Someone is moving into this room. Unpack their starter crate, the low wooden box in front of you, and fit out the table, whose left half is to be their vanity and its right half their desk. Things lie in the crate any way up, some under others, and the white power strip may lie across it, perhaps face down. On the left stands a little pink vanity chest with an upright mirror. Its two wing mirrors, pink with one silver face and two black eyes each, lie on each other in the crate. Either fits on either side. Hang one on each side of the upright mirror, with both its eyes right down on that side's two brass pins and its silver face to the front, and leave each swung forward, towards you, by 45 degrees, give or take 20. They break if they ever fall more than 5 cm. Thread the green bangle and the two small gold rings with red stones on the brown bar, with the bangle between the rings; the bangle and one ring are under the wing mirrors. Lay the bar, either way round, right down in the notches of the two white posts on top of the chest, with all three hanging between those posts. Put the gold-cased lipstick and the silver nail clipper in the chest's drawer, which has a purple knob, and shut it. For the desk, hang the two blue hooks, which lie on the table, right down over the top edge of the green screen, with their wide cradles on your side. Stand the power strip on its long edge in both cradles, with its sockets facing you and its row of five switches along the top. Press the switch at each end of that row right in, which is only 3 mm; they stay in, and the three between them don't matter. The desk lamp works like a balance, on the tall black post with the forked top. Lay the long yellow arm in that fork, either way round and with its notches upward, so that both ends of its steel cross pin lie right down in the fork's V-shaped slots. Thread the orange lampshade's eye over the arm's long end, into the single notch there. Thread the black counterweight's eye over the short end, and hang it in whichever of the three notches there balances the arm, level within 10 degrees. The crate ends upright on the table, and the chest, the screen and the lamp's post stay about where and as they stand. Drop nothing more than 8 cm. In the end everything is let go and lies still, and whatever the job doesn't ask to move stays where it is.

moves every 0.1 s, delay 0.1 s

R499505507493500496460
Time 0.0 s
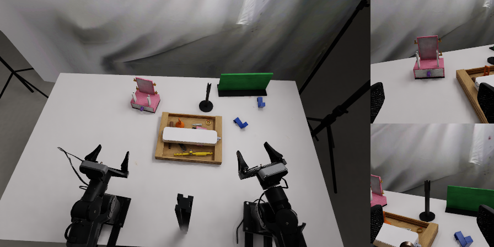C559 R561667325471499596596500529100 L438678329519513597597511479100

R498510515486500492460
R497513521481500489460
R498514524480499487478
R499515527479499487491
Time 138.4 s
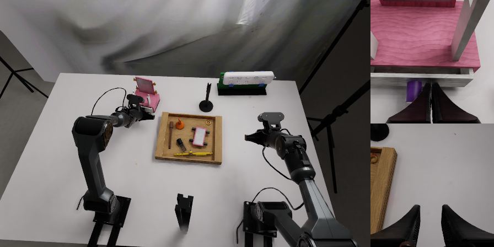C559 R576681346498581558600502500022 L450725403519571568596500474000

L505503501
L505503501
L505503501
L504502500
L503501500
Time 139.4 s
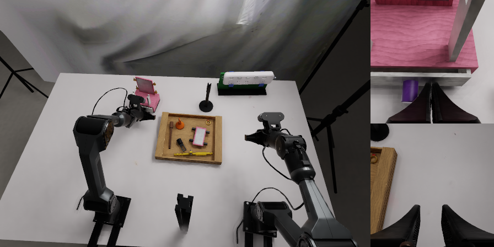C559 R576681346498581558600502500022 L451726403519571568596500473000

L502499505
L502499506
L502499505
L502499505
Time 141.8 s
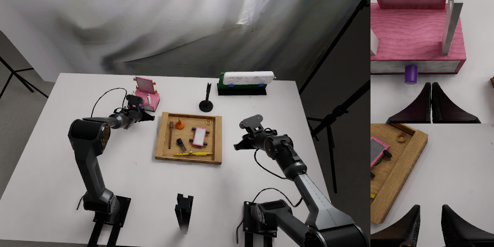C559 R563688345488584553593491536022 L451720399520570568596499472000

R475515499498483496500 L485477463496493502500
R482511500499489498500 L487487470495494502500
R483511499499489497500 L488488470495494501500
R481512499499487497500 L487485467494494502500
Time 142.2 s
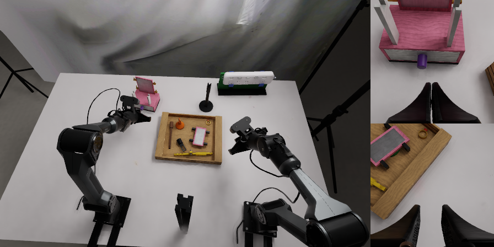C559 R557692345483585549584487552022 L447712392515571569598501478000

R478514498498485496500 L484479462494493502500
R483511499498489497500 L488487470495495501500
R483512498499489497500 L487488469495495501500
R481512499499487497500 L485486467495494501500
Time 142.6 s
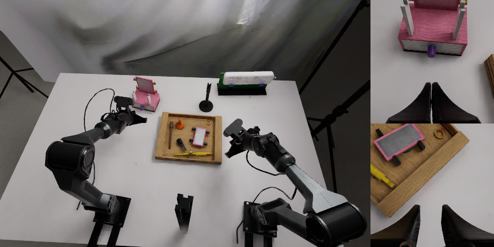C559 R552695345480587545576484563022 L443704384510573568599502484000

R477514498499485496500 L482481462495493501500
R483511498499489498500 L486488470495495500500
R482510498499489498500 L485489470495495500500
R481511498499487497500 L483487467495495500500
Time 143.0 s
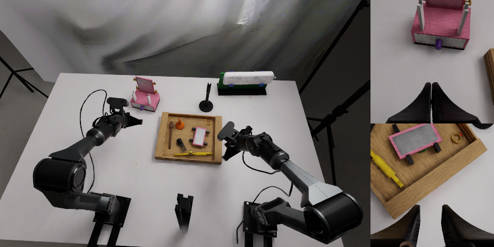C559 R547698344478588542566482573022 L440697376506573568599502489000

R477514497499485496500 L481483462495494500500
R482510499499489497500 L486490470495495500500
R482509500500489498500 L486491469495495499500
R480509500500487498500 L484489466495495499500
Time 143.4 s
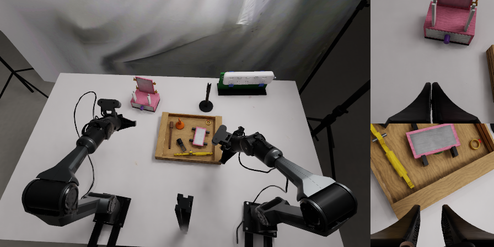C559 R543702343476590537554480582022 L435689369502574567600502494000

R477511499500485497500 L482484462495495499500
R482508500500489498500 L487491470495496499500
R482509500500489498500 L488491470495496499500
R480510499500488497500 L487487468496496499500
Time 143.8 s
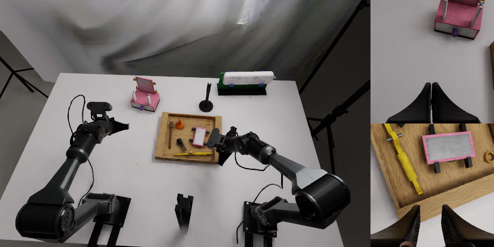C559 R538705343475591533541479589022 L429683360499576565600501500000

R478512498500486497500 L486482466496495498500
R482509499500489498500 L490486473497497498500
R482511499500488497500 L495494483498498499500
R480512498500487497500 L499501491
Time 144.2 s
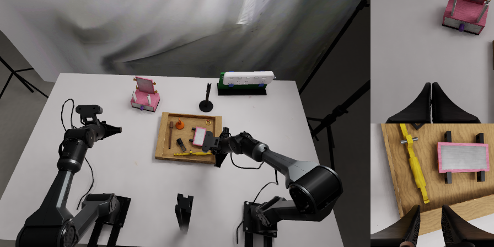C559 R533709342474592529527478594022 L425677352497577564600501504000

R480513498500486497500 L500504494
R484509499500490498500 L499504495
R486508500501491498500 L500504495
R488508500501492498500 L500505495
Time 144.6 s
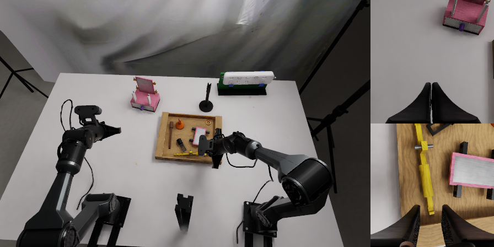C559 R529713341474593525513478597022 L425676351497577564600500504000

R489508500500492498500 L500505496
R490508500500492498500 L500505497
R489508500500493498500 L500504497
R489508500500493498500 L500502498
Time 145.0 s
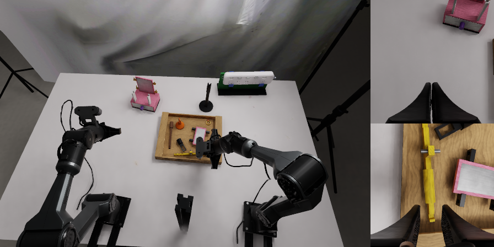C559 R527715341475594523504477597022 L425677351497577563600500504000

R490507500500494499500
R493504501500496500500
R494502500
R495501500
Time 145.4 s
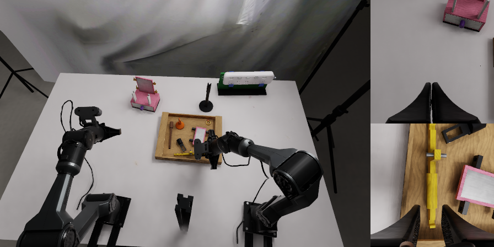C559 R525717341475594522498477597022 L425677350497578563600500504000

R495501501
R495501501
R496501500
R497501500
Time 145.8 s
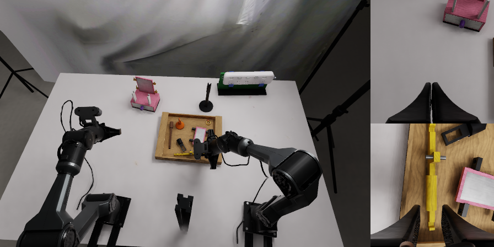C559 R525717341475594521498477597022 L425677350497578563600500504000

R499500500
hold
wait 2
R497509502
R495517504
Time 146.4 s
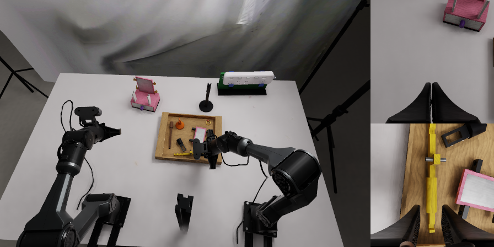C559 R524717341474594521498477597022 L425677350497578563600500504000

R494520505
R494518505
R495514504
R496511503
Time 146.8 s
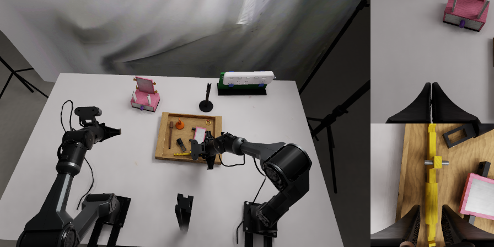C559 R522723343475594521498478597022 L425677350497578563600500504000

R497509503
R497508503
R497508502
R497508502
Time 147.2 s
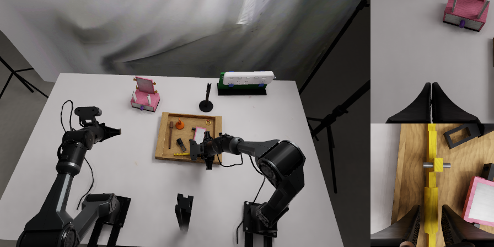C559 R521726344475594521498478597022 L425677350497578563600500504000

R498507502
R499505501
R499502500
hold
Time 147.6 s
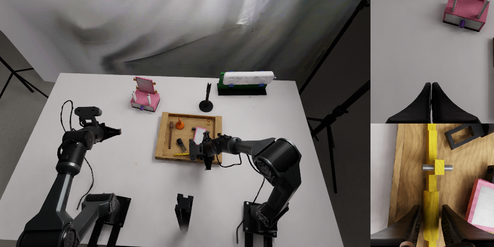C559 R521729344474594521498478597022 L425677350497578563600500504000

hold
hold
hold
R501500500499499499478
R501500500500499499478
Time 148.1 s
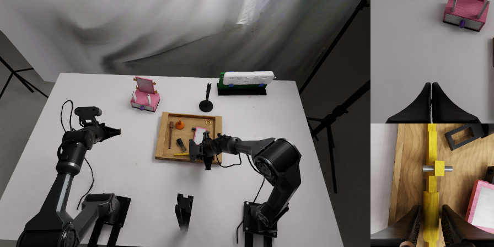C559 R521729344474594521498477597019 L425677350497578563600500504000

R501501500500499500486
R501501499499500500486
R502501499499499499486
R502478498
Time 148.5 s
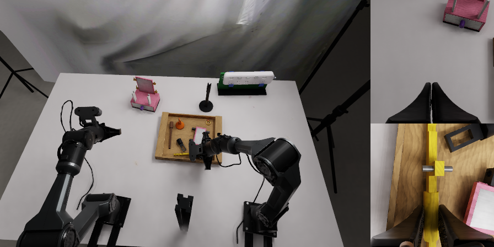C559 R520728345474594521497477597015 L425677350497578563600500504000

R502455498
R504441514502503502490
R507439530504505505490
R511446545505506506490
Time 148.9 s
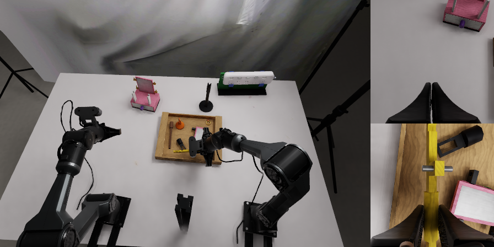C559 R520716346474594521498478597015 L425677350497578563600500504000

R513452553506506506490
R512461549505505506490
R511468543504504505490
R511476538503503504490
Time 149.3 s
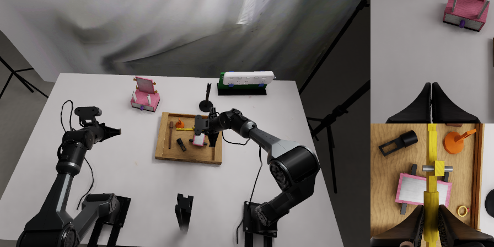C559 R524701363470591530506471595015 L425677350497578563600500504000

R508485525501502503490
R508485526502502503490
R508483530502503504490
R510480536503503504490
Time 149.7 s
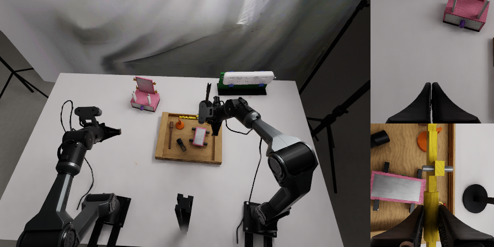C559 R527696373468589533509468594015 L425677350497578563600500504000

R508484527503503503490
R509485527503503504490
R510484530503503504490
R512481537503503505490
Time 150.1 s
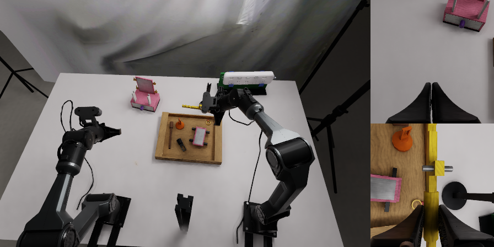C559 R530691383466586537513465593015 L425677350497578563600500504000

R509485528503502504490
R509486528503502504490
R510486531503502505490
R511485535503503505490
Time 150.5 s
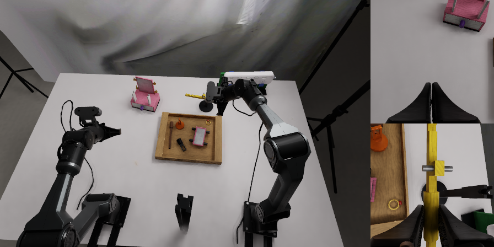C559 R534687394464584541517462591015 L425677350497578563600500504000

R510488528503502504490
R508493524502502504490
R506497521502501504490
R505499520501501504490
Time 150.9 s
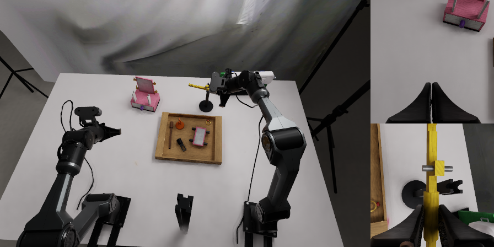C559 R537684403462581545521460589015 L425677350497578563600500504000

R505499517501502504490
R505498514501501504490
R504497512501501503490
R504497511501501503490
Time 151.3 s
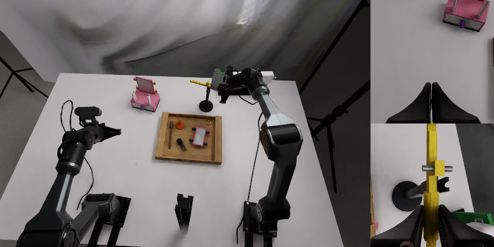C559 R539686409460579546523460589015 L425677350497578563600500504000

R503496510501501502490
R503497509501501502490
R503497509501501503490
R503496506
